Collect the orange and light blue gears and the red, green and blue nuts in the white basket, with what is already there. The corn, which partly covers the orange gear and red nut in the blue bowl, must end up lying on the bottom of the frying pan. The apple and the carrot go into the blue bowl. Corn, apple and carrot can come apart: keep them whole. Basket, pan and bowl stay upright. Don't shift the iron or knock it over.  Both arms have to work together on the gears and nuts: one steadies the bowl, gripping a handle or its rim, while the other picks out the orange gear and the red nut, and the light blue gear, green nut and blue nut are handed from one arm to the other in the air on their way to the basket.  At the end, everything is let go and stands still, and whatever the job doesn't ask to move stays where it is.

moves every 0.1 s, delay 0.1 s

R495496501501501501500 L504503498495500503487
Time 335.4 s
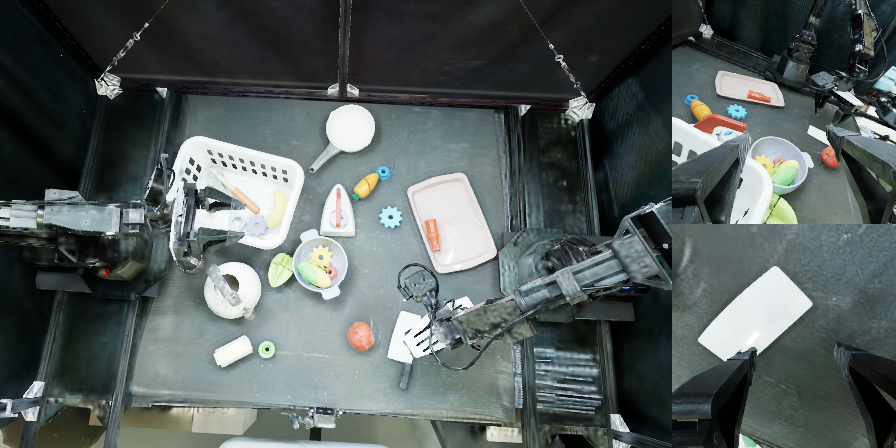C575 R548732254490600501585508553061 L460683300600508505508459409060

R491493502503501502500 L509505496489500505487
R486489502504501504500 L513505494486500506492
R483486501504501505500 L515501493486500506500
R483486500503501504500 L514500494488500506500
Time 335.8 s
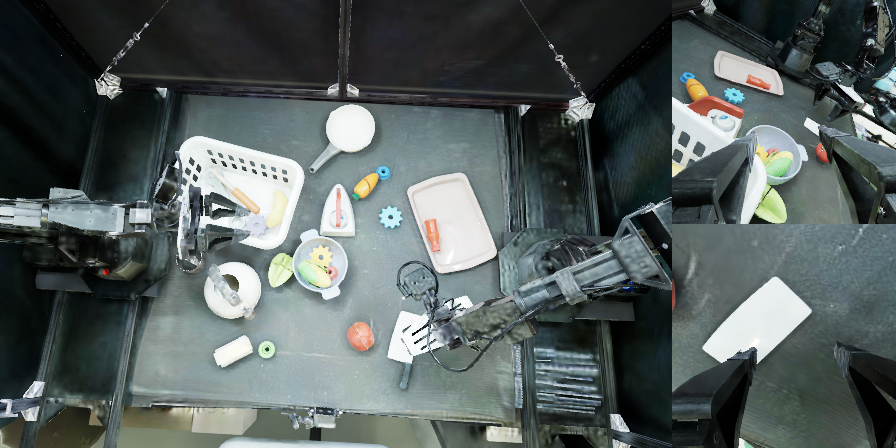C575 R546730256489599505586507551061 L462687299598517505513448415048

R483486500504500504500 L514500494488500507500
R482486500504501505500 L514500494489500508500
R483486499504500505500 L514500493490500508500
R484486498504500504500 L514500493492500509500
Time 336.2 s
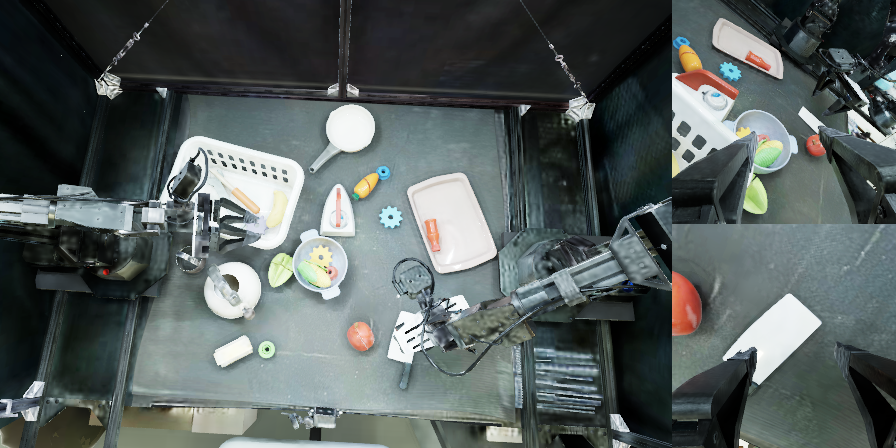C575 R542727258486598511587507548061 L466689298596529503521438425048

R483485498504500504500 L514501493493500511500
R483485498504500504500 L514501493494501512500
R483486498504500504500 L514502493495501513500
R483485497504500505500 L514502493496501513500
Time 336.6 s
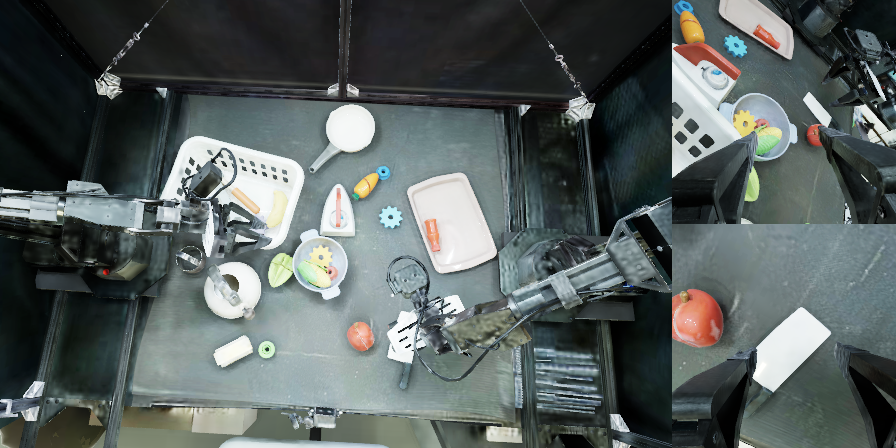C575 R538723259484597516588507547061 L470692296590544501532436430048

R483486497504499505500 L513501493496501513500
R482486497504499505500 L513501493495499512500
R482486498504499504500 L513502493493497511500
R482487498504500504500 L513502493493497510500
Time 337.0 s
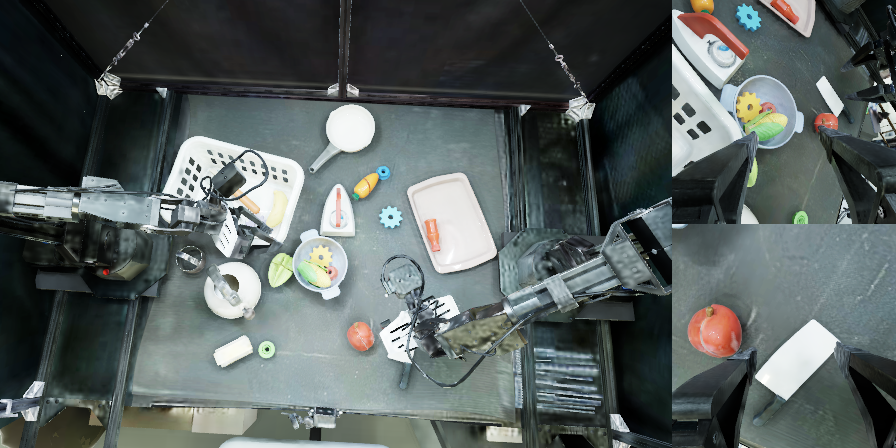C575 R533720260481596522589507546061 L473696294580559499545438436048

R481488498504500504500 L513502494493496509500
R481489498505500504500 L512503494492495508500
R481489498504500504500 L512502494492494507500
R481490498504500504500 L512502494491493507500
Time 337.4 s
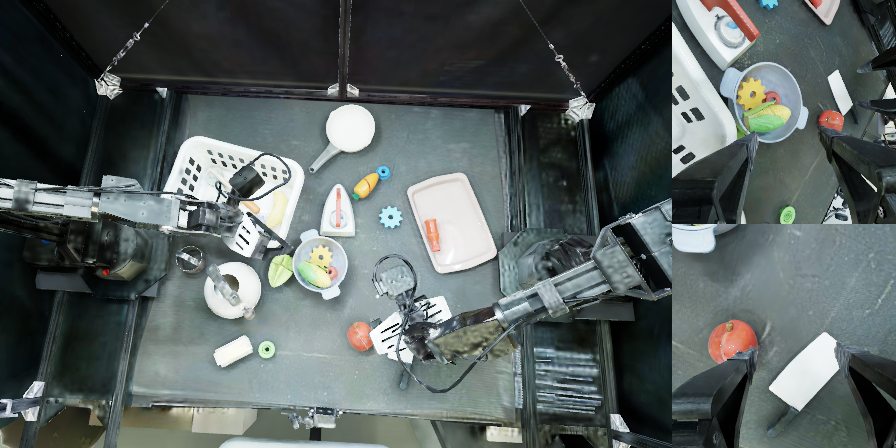C575 R528718262480594528589506544061 L476699292571570498558439446048

R480491499504500504500 L512502494491493506500
R480491499504500505500 L512501494492493506500
R480493500504500505500 L512501494492492506500
R479494501505501504500 L512501494492491506500
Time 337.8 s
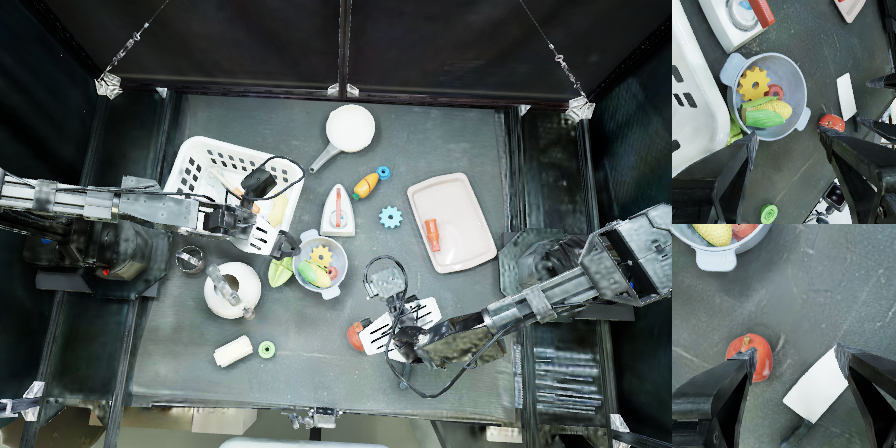C575 R523717263478592533590506543061 L479703291564577497570441459048

R480494500504501504500 L511500495493492505500
R479494500504501504500 L511500495493492505500
R479495501505501504500 L511500494492491506500
R480495502505501504500 L509500495493491506500
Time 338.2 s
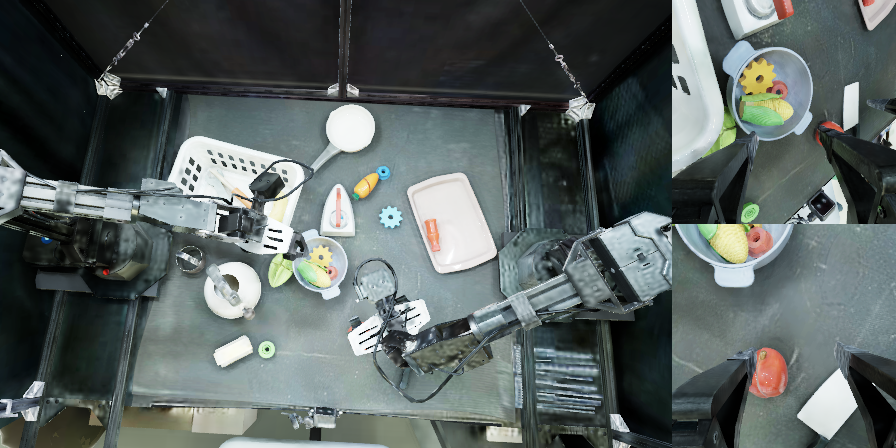C575 R518718264477589539591505542061 L482706290556583497580445474048

R481495502505501504500 L509499494492490506500
R480494502505501505500 L509498494492490506500
R483493501504500505500 L508497495493492505500
R484493501504500504500 L507497496493491506500
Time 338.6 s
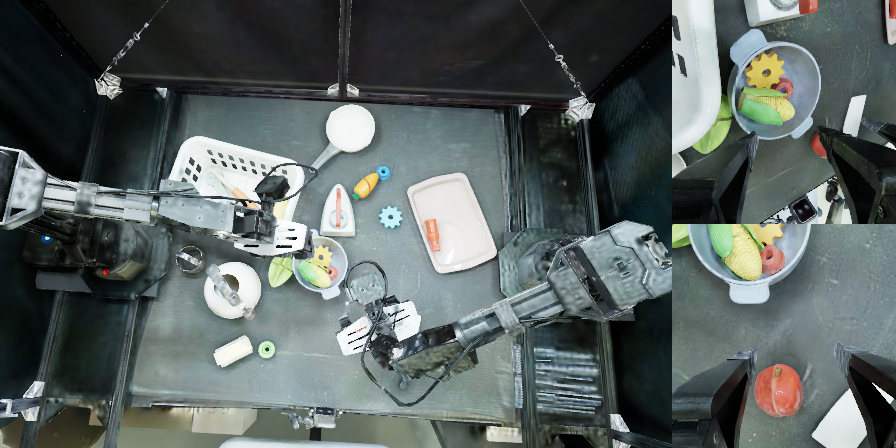C575 R513719265476586545591504541061 L483709289547588496588453490048

R484493500505500504500 L508496496493489506500
R486493500505500504500 L507495497494490505500
R487493500505500504500 L507495498494490506500
R486492499505500505500 L507494498494488506500
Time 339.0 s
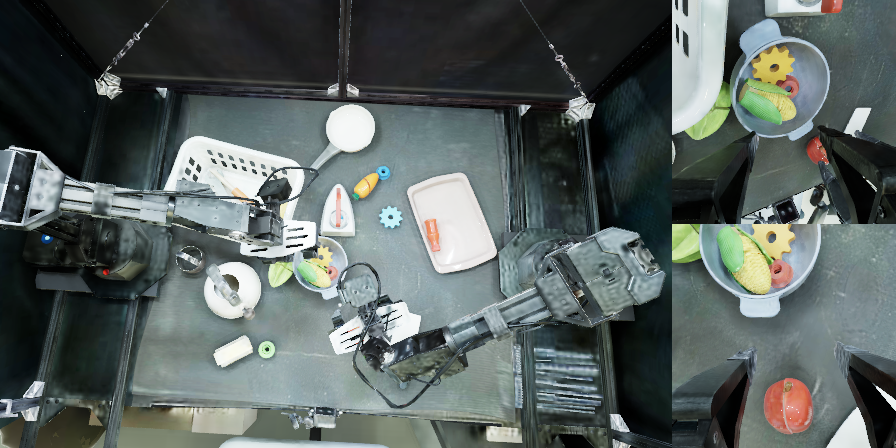C575 R509720267475583550592503540061 L485711288539592495592461506048

R488491497504500504500 L506495498495490505500
R489492496504499504500 L506494498495489506500
R489491495505499504500 L505495498494488507500
R490492494505499504500 L504494498495489506500
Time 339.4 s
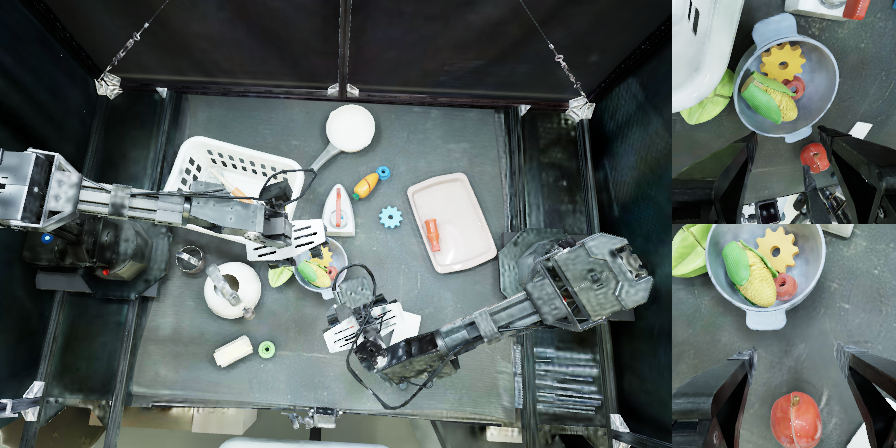C575 R507720269475579556592502538061 L486712287530595494594472521048

R491491495505499504500 L504493499496488506500
R491491494505499504500 L505493500496487507500
R491491494504499505500 L504493501496489506500
R492491494505499504500 L504493500496488507500
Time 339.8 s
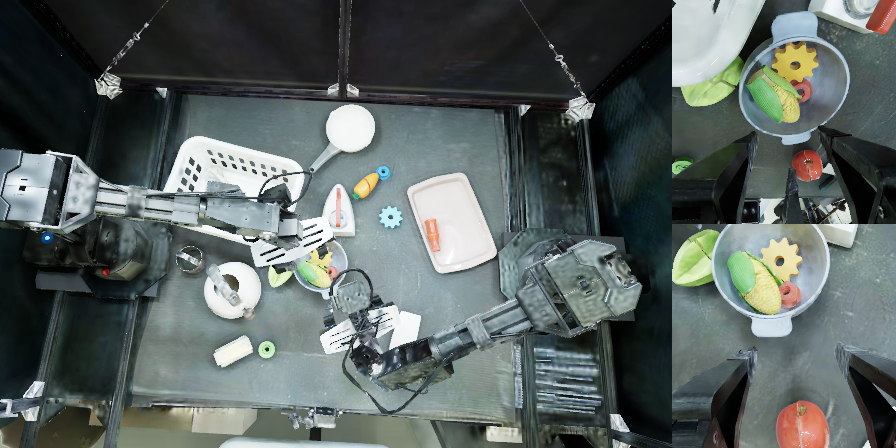C575 R505720269475575561593501537061 L486713286520598493592484536048

R491490495506499504500 L504494501496484508500
R493490494505498504500 L504493501497489505500
R493490494505499504500 L504493501497488506500
R492491494506499504500 L504492501497485508500
